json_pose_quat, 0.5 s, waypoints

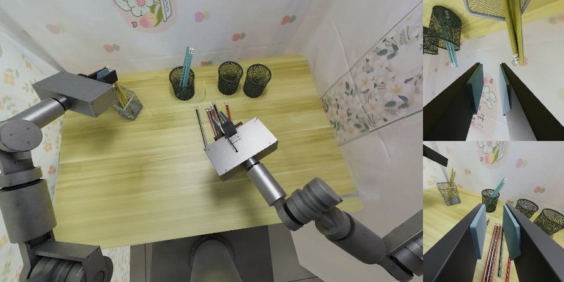R 456 -12 177, 85 42 -33, 48 -86 15, 19. L 592 297 185, 82 -32 -47, 33 94 -7, 19. Camera 251 28 640, 30 -4 -95, -2 -100 3
{"right": {"position": [0.456, -0.012, 0.177], "rotation": [0.088, -0.777, -0.247, -0.573], "gripper": 0.019}, "left": {"position": [0.592, 0.297, 0.185], "rotation": [0.502, 0.128, 0.848, -0.116], "gripper": 0.019}}

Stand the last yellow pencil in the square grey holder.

{"right": {"rotation": [0.088, -0.782, -0.244, -0.567]}, "left": {"position": [0.567, 0.308, 0.215], "rotation": [0.497, 0.131, 0.849, -0.120], "gripper": 0.040}}
